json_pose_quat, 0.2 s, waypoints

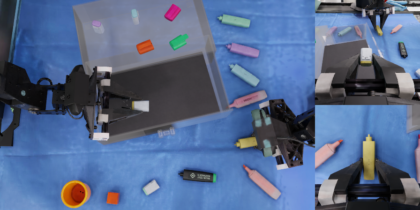R -68 -216 15, -9 44 -90, 98 20 0, 22. L -9 68 124, 1 -96 -27, -100 -1 0, 22. Camera -166 1 782, 23 3 -97, 1 -100 -3
{"right": {"position": [-0.068, -0.216, 0.015], "rotation": [0.178, -0.615, -0.755, -0.144], "gripper": 0.022}, "left": {"position": [-0.009, 0.068, 0.124], "rotation": [0.424, 0.564, -0.563, 0.429], "gripper": 0.022}}

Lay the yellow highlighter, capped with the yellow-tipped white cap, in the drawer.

{"right": {"position": [-0.069, -0.215, 0.024], "rotation": [0.175, -0.612, -0.757, -0.151], "gripper": 0.000}, "left": {"gripper": 0.000}}
